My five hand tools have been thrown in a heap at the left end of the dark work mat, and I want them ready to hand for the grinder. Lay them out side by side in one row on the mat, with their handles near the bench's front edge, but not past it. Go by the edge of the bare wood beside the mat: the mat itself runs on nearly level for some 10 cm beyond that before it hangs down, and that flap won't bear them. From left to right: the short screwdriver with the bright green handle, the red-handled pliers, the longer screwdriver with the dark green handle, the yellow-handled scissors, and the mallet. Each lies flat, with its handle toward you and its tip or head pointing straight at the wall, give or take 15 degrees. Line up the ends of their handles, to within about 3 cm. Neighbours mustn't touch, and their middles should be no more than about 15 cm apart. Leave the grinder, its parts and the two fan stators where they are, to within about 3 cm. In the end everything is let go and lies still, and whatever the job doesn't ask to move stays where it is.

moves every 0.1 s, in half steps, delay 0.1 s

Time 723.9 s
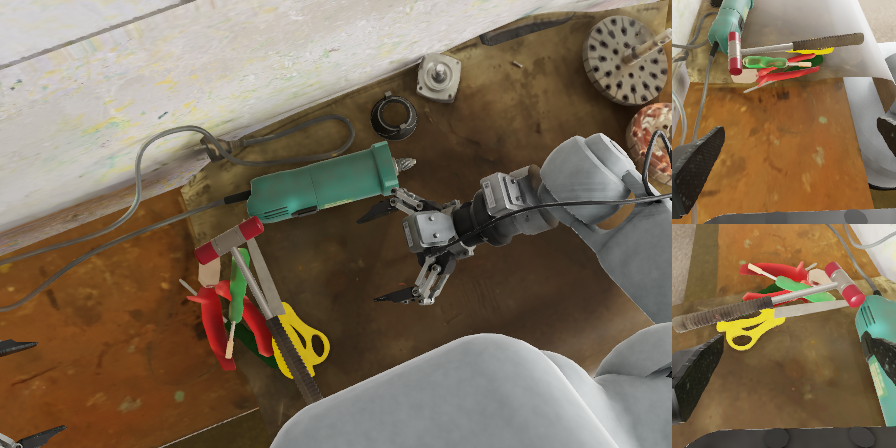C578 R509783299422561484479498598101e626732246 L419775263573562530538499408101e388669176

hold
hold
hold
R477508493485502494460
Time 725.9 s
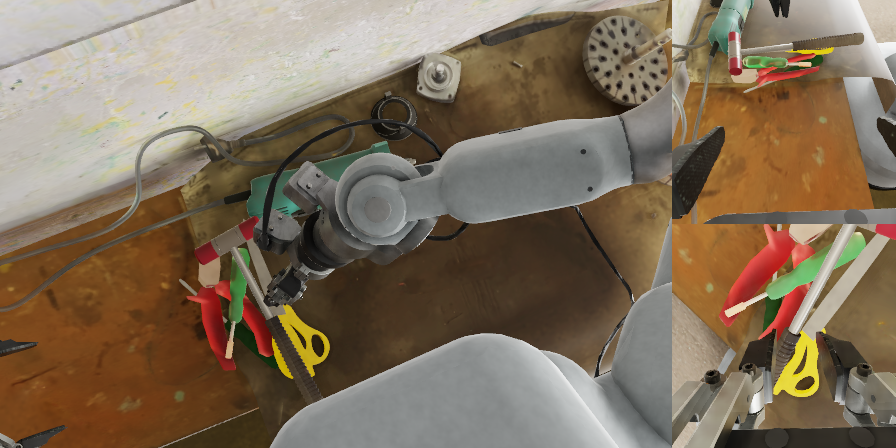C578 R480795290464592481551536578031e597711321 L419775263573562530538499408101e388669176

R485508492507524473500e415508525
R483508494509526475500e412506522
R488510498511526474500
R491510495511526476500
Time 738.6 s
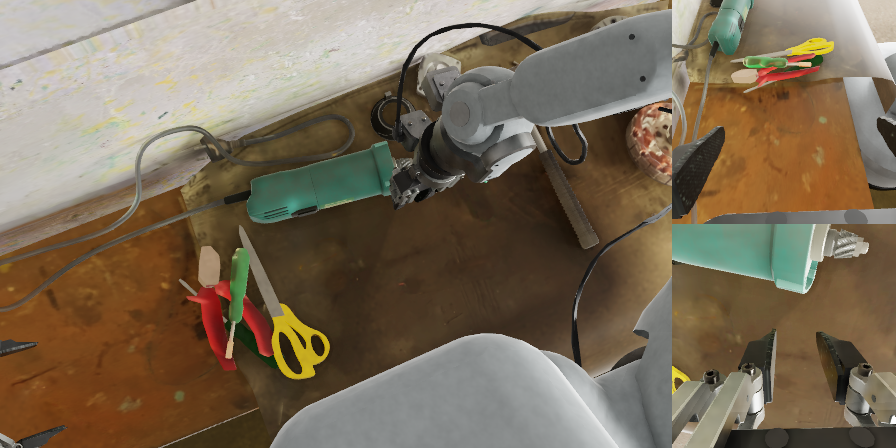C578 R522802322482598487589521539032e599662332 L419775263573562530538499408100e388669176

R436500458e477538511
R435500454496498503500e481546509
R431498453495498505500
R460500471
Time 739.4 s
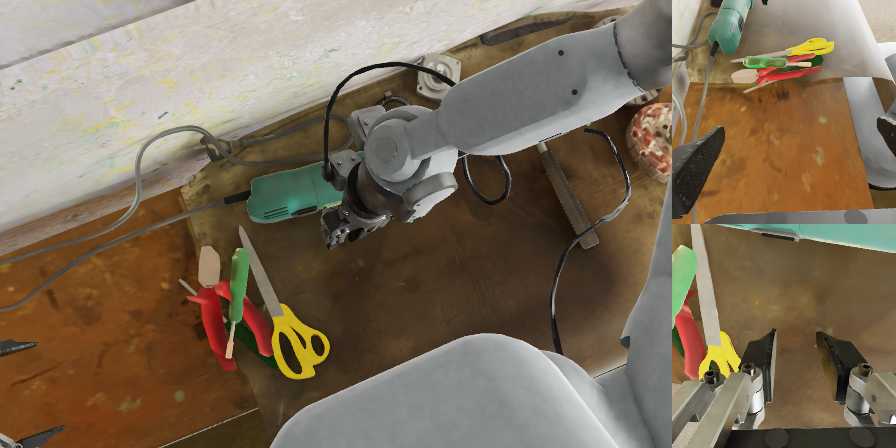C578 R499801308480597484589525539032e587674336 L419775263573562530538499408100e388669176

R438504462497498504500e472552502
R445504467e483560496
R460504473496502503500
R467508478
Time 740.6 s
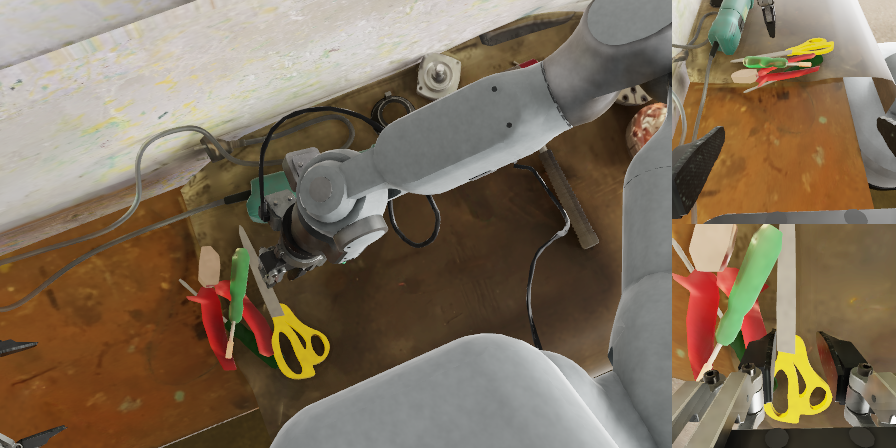C578 R480806296477595481587529539032e577693335 L419775263573562530538499408100e388669176

R491508493
R491506493
R496504497
Re505514495
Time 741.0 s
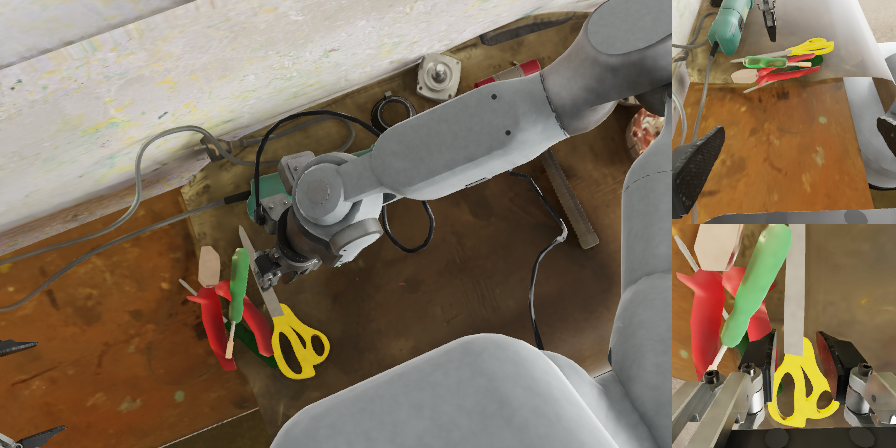C578 R478807295476595480587530539032e578697334 L419775263573562530538499408100e388669176

Re507512495
hold
hold
hold
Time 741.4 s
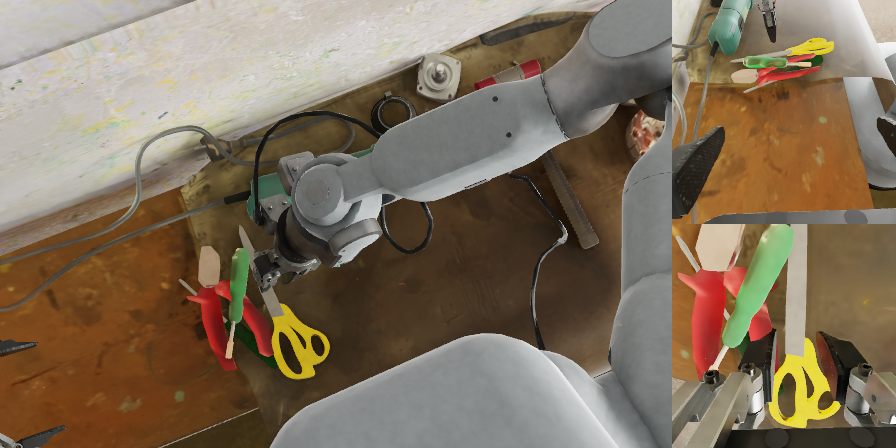C578 R478807295476595480587530539032e578698333 L419775263573562530538499408100e388669176

hold
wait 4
R496512497
R493526493502500498500
R491530489
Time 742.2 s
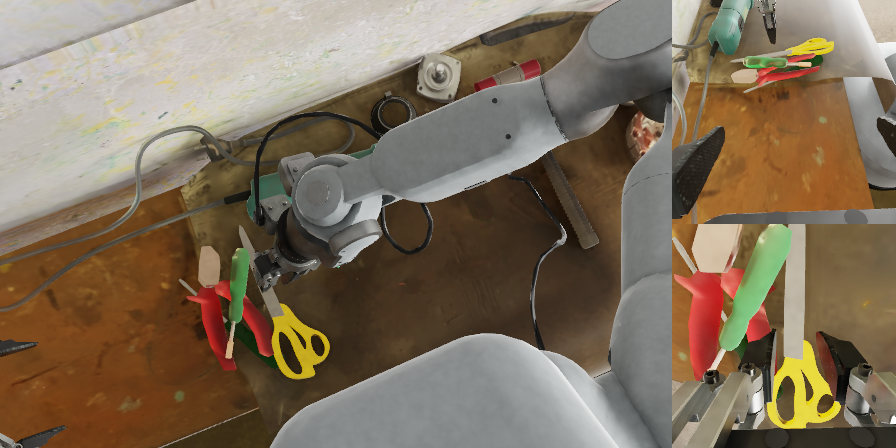C578 R478808295476595481587530539032e578699333 L419775263573562530538499408100e388669176

R495528491e491532489
R497524494e498532486
R495518493
R493514495
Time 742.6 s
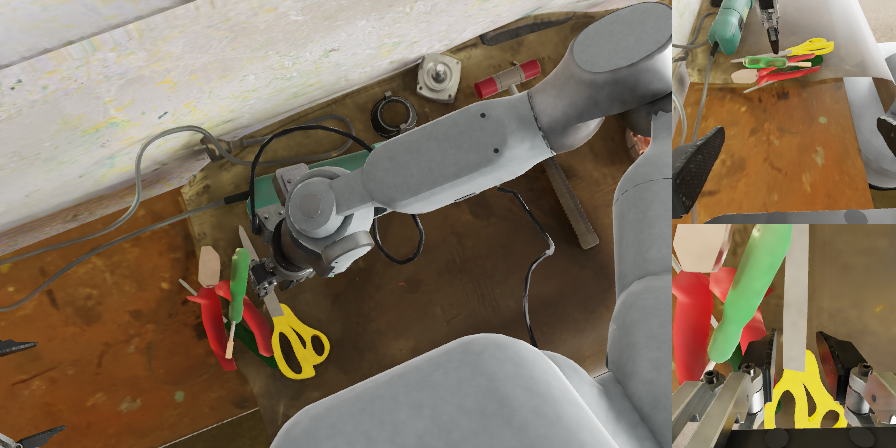C578 R477814294477595481587529539032e576704331 L419775263573562530538499408100e388669176

R493512495
R496510497
R497510496e499518492
R497506496500500498468e501516492
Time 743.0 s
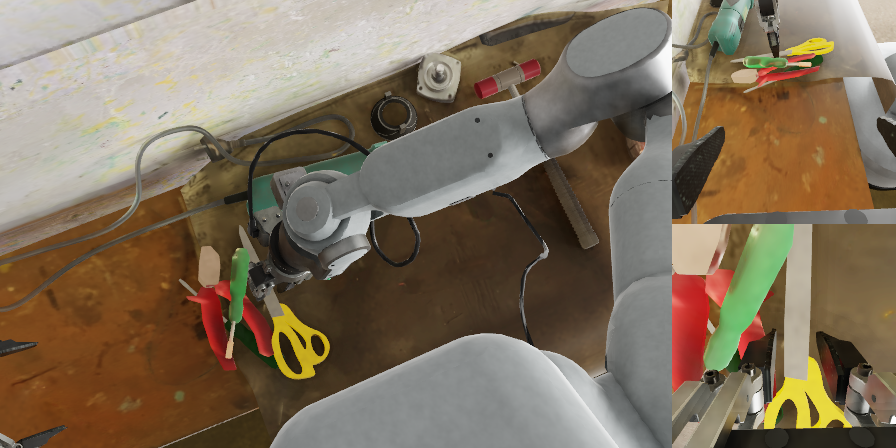C578 R476816293477595481587529539032e575706330 L419775263573562530538499408100e388669176

R497502496500500498468
R496498499500500500480
R497498496500500500488
R497500496500500500488
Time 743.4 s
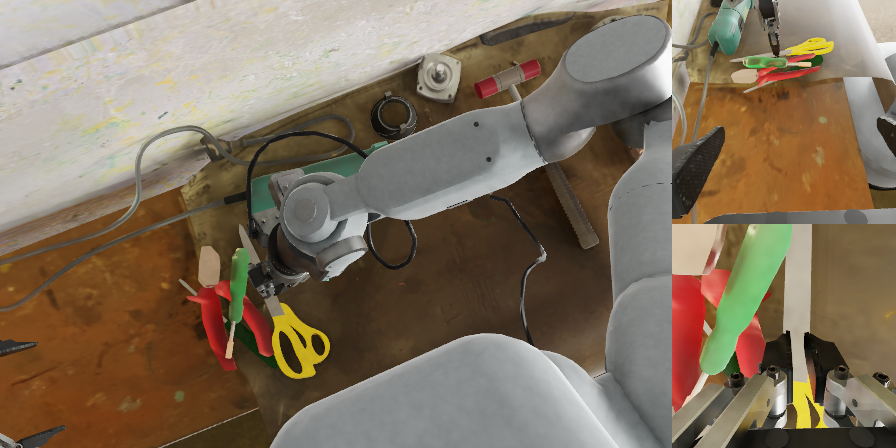C578 R476817293478596481588528539013e575708330 L419775263573562530538499408100e388669176

R497500496498500500488
R504482499
R513464504
R511434509
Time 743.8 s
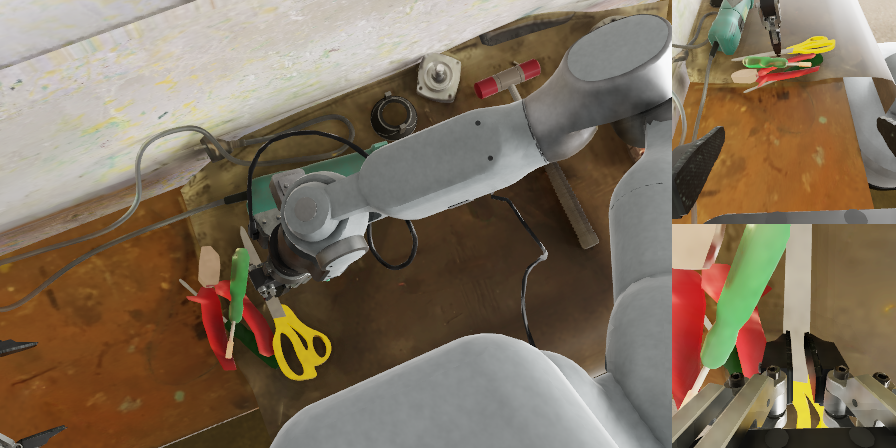C578 R477815293478596480588528539013e576707330 L419775263573562530538499408100e388669176

R507414507
R499398504e536482499
R496394503e534492496
R491434495
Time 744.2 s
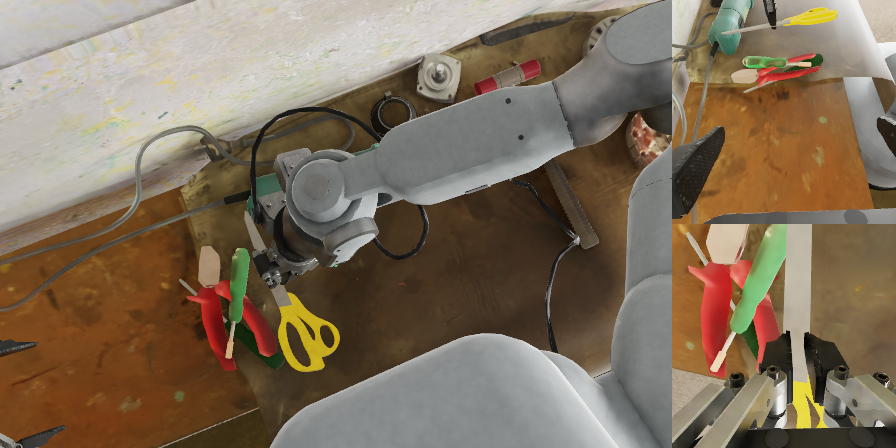C578 R479798295479596481588527539013e582702331 L419775263573562530538499408100e388669176

R494476497
hold
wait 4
R526500513502500498490
R552500525503502496490
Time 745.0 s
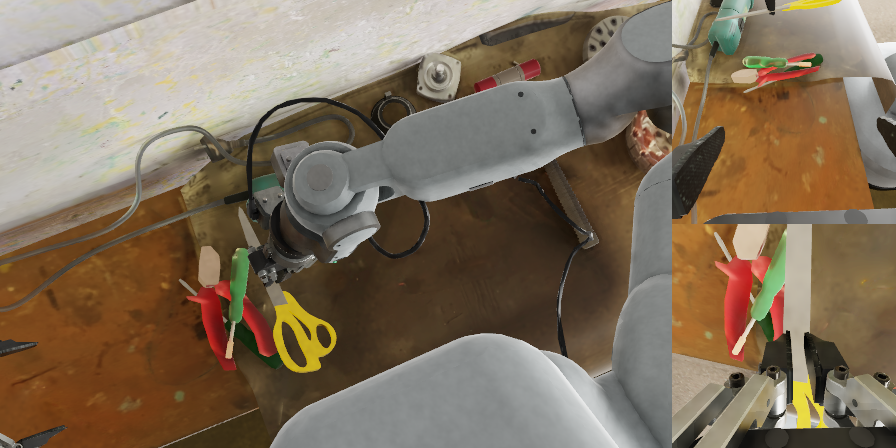C578 R479792294478596481588528539013e585701331 L419775263573562530538499408100e388669176

R565502534505502495490
R564500528505502495490e564500478
R564500528503502496490e563504474
R561500522501502496490
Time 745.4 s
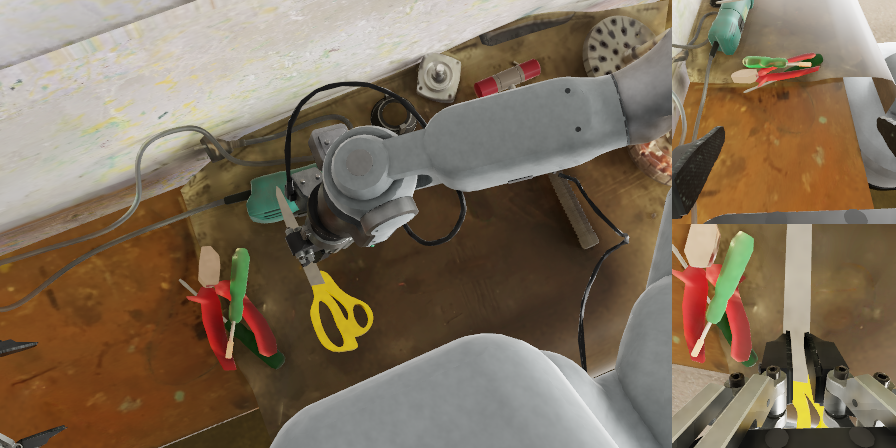C578 R492793301481597484589523539013e596698328 L419775263573562530538499408100e388669176

R562502528503504496490
R562500528503504496490
R562500528503502496490
R562500528505502495490e551492471
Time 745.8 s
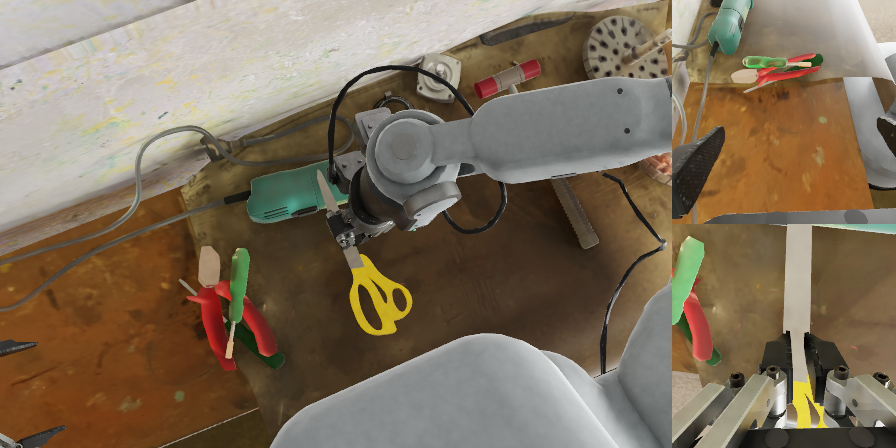C578 R505793307484598487591520537013e607695323 L419775263573562530538499408100e388669176

R564502528505504495490e550494467
R562502526503504496490
R562500528503502496490
R560500530503502496490
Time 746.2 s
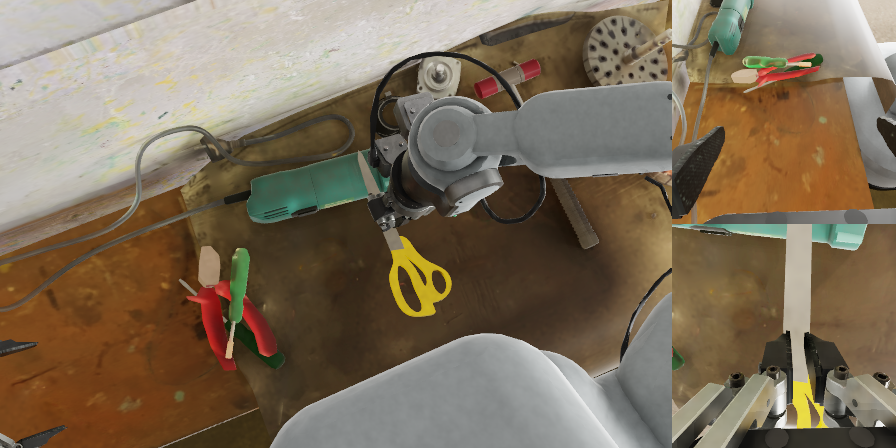C578 R518793313488599491592515536013e617692317 L419775263573562530538499408100e388669176

R562500530503504496490
R562502530503504494490
R564502530503502494490
R563502532503502496490
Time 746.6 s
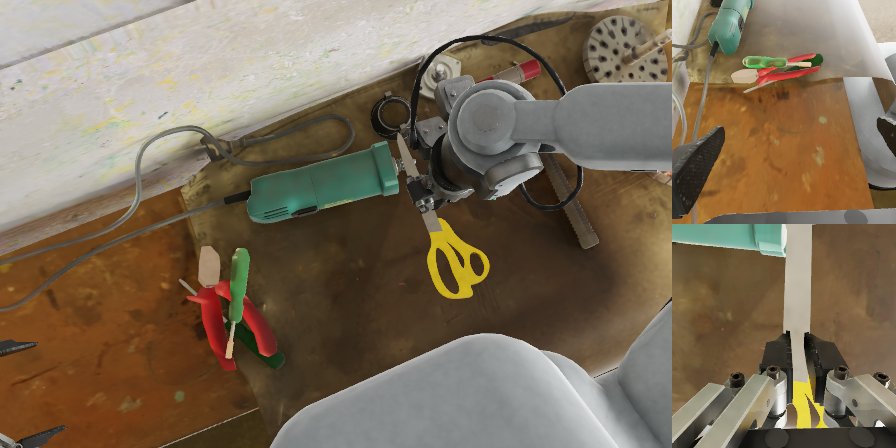C578 R531793319491599493593511535013e625687312 L419775263573562530538499408100e388669176

R567504532503504494490
R565508532503504494490
R560520530505504495490
R562530530505504493490
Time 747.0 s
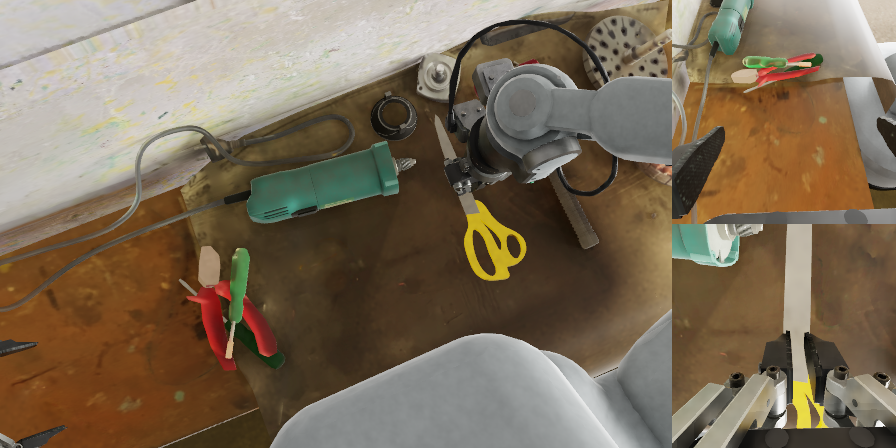C578 R543793326494600496594506533013e631683307 L419775263573562530538499408100e388669176

R553548517501504494490
R542558515501504494490
R531564506501504494490
R516558500501502494490
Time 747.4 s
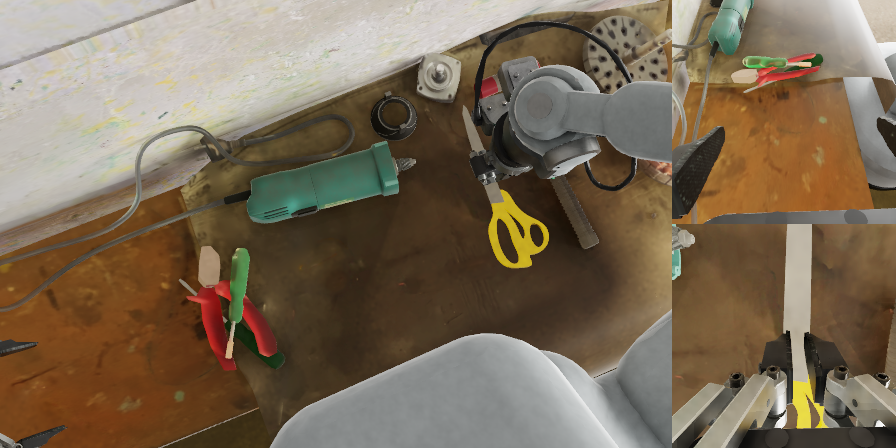C578 R552802331498600499595502531013e632683305 L419775263573562530538499408100e388669176

R510548497
R506528497
R506524499
R502526498
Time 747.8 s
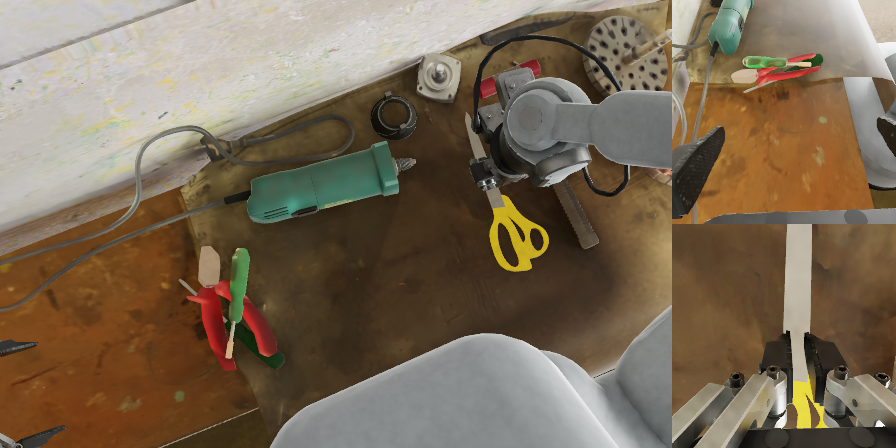C578 R554810331500600500595500531013e630687307 L419775263573562530538499408100e388669176

R503528496
R503524496
R504518497
R504516497
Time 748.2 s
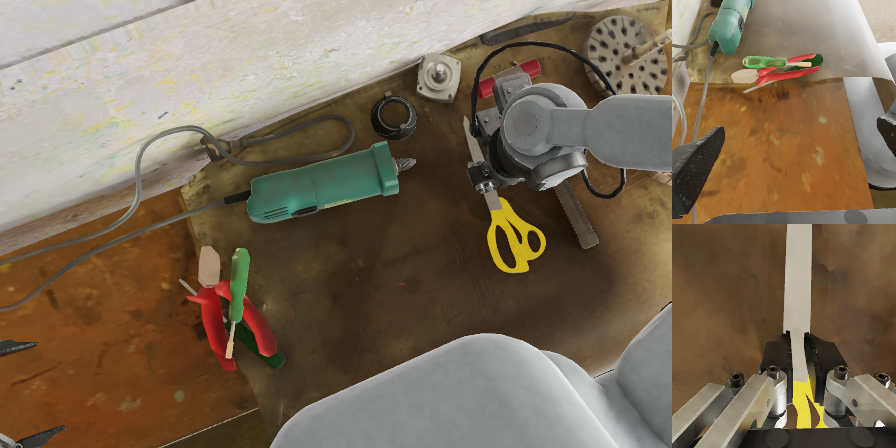C578 R554814331500600500595500531013e629688308 L419775263573562530538499408100e388669176

R504516497
R501516496
R502516498
R502512498
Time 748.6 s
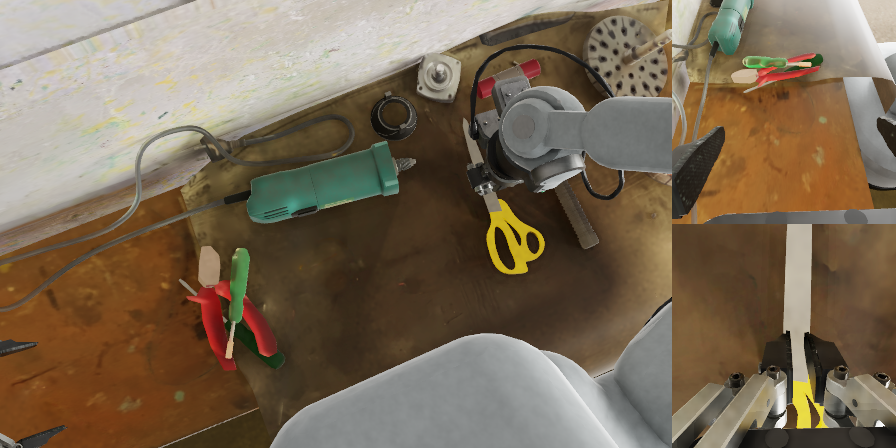C578 R554816331500600500595500531013e628689308 L419775263573562530538499408100e388669176

R504508497
R502506498
R502504498
R501504496
R501504496
R502504498
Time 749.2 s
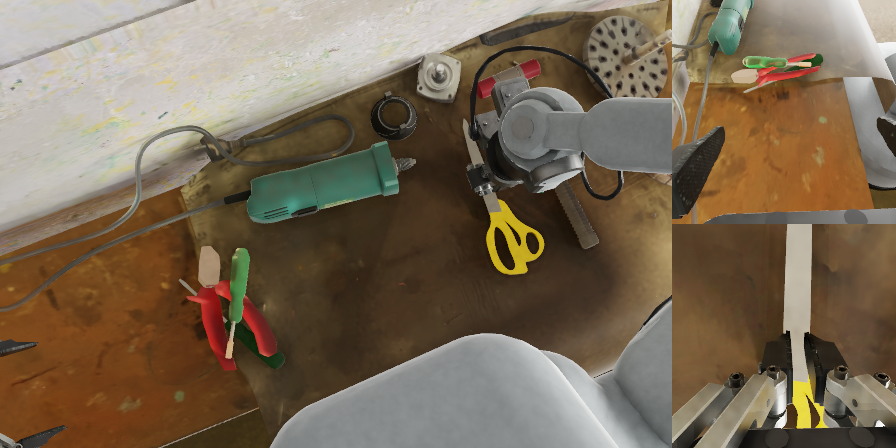C578 R554817331500600500595500531013e628690308 L419775263573562530538499408100e388669176

hold
hold
hold
hold
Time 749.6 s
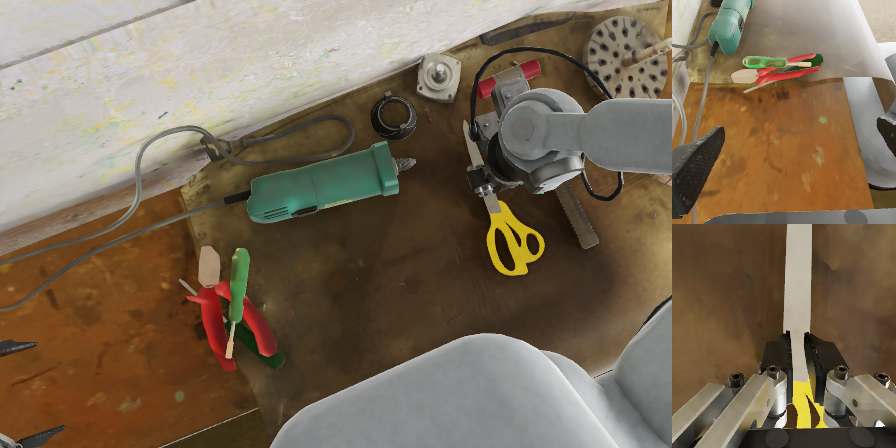C578 R554817331500600500595500531013e628690308 L419775263573562530538499408100e388669176

hold
hold
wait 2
R500498500502502500521
R500498500502502500521
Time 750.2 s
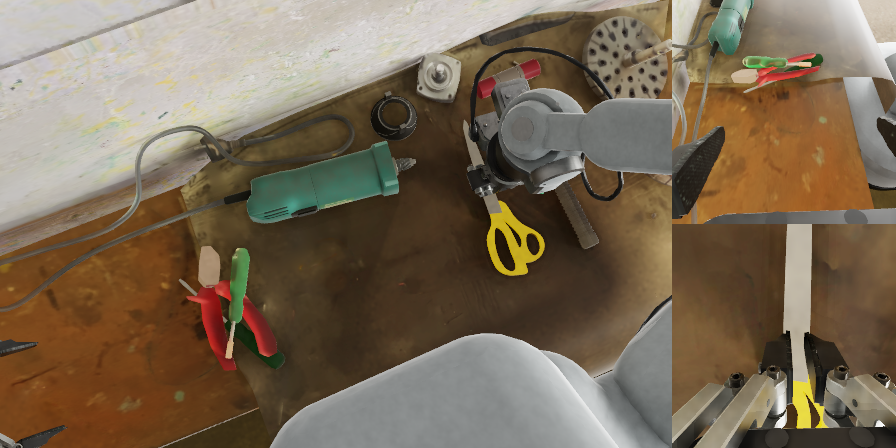C578 R554817331500600500595500530014e628689308 L419775263573562530538499408100e388669176

R493462495500498500517
R492428497500498498505
R464426501502484502506
R445444495503468504505
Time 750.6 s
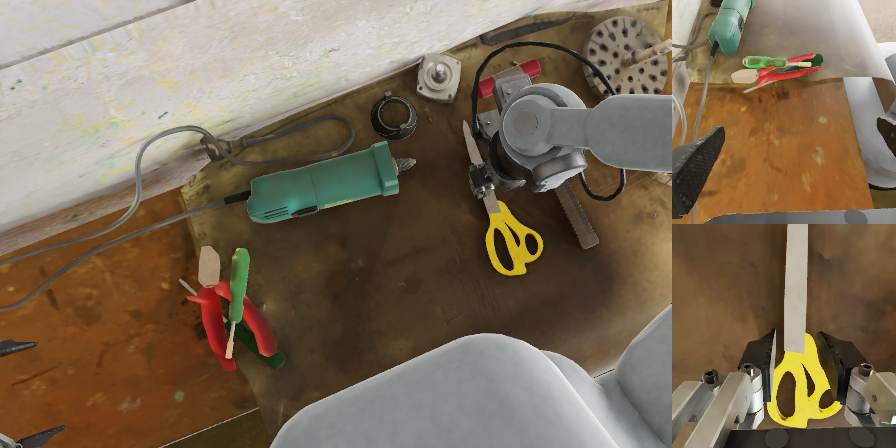C578 R553810329502600499594498533033e629687308 L419775263573562530538499408100e388669176

R438466486500462502500
R432476487500462502500
R430484487500462502500
R432488487500462502500
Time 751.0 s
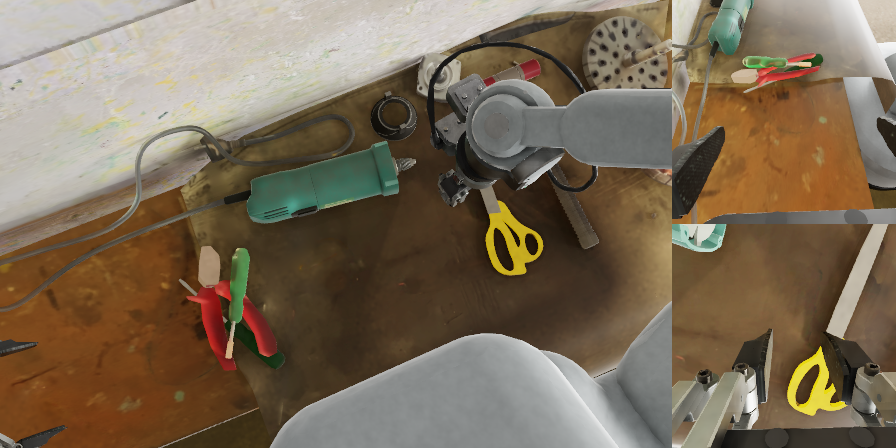C578 R542803326501600499582500557037e624688313 L419775263573562530538499408100e388669176

R433494485500464502500e439484556
R436496486502464502500
R440496490502462500500
R438496488500462500500e402442567
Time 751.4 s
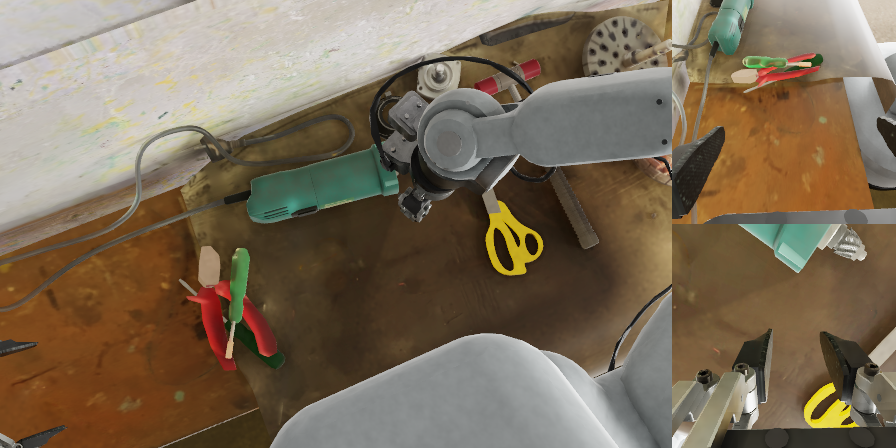C578 R528802321500600498563501578037e611685323 L419775263573562530538499408100e388669176

R441496494502462500500
R443496495504462499500
R440498490502462500500e392448540
R438496490502462500500e389448533
